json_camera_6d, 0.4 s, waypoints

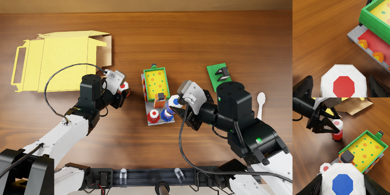R 94 15 588, -66 -25 71, 57 -78 25, 44. L -96 -43 754, 46 -41 79, 82 55 -19, 63. Camera 791, 0 -31 -95
{"right": {"position": [0.094, 0.015, 0.588], "rotation": [-0.491, -0.568, -0.660, 0.569, -0.783, 0.251], "gripper": 0.044}, "left": {"position": [-0.096, -0.043, 0.754], "rotation": [0.350, -0.728, -0.589, 0.816, 0.546, -0.190], "gripper": 0.063}}

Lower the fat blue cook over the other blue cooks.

{"right": {"position": [0.090, 0.016, 0.610], "rotation": [-0.501, -0.587, -0.636, 0.579, -0.773, 0.259], "gripper": 0.034}, "left": {"position": [-0.096, -0.043, 0.754], "rotation": [0.349, -0.729, -0.589, 0.816, 0.545, -0.190], "gripper": 0.064}}
